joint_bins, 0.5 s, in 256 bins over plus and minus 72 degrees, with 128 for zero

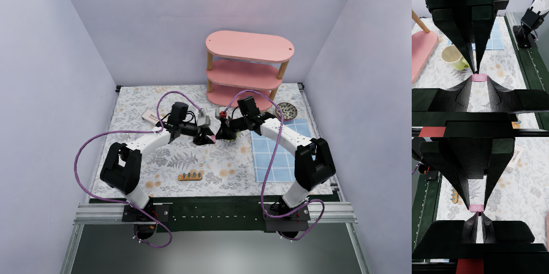R joints 27 96 70 -23 -53 -40, 300 -13 156, -1 89 -46, 100 -1 -4, 6. L joints -26 94 61 -6 60 35, 292 8 154, -4 -95 -31, -100 4 0, 36. Camera -177 29 949, 51 1 -86, 0 -100 -1

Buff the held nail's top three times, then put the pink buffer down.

128 128 128 128 128 128 5 134 124 132 112 132 137 73
